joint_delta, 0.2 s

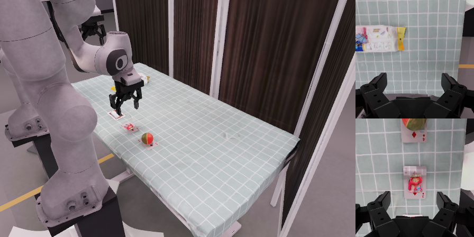R joints 4 -7 36 -161 10 156 75, 296 -21 97, 1 1 -100, -100 -1 -1, 74. L joints -12 -32 32 -151 20 121 49, 352 392 262, 0 1 -100, -100 -3 0, 85. Camera -114 -869 679, 52 64 -56, 78 -63 0

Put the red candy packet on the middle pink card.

R528413476506561412452511 L500500500500500500500499
